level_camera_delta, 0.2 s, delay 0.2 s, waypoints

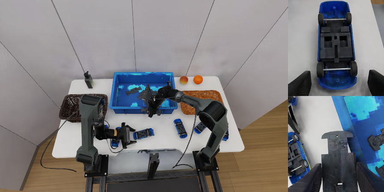R 37 872 471, -33 94 5, 31 6 95, 44. L -62 996 347, 82 56 10, 13 -1 -99, 71. Camera 1018, 0 84 55, 100 0 0

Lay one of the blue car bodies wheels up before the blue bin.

R509534414506465509490 L500498503500498498469
